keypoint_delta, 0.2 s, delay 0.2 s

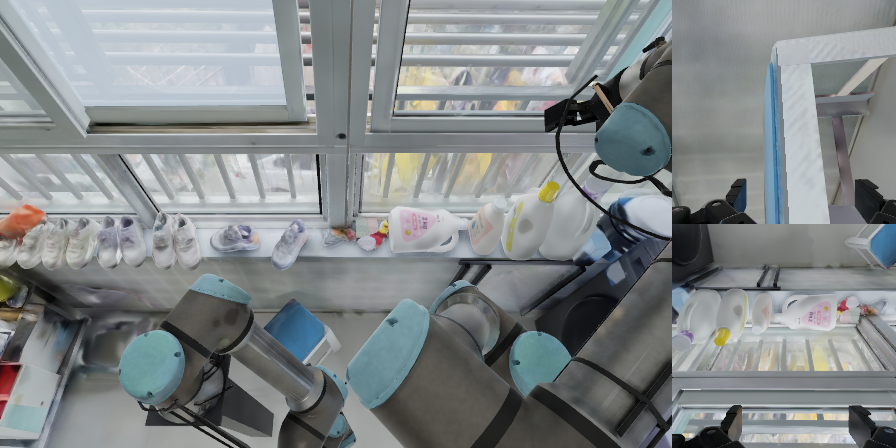R 430 503 528, 2 87 49, -100 2 2, 87. L -117 1637 340, -48 17 86, 9 99 -14, 87. Camera 1919, 0 85 53, 100 0 0

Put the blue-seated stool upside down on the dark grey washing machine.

L486505524500505500499496501
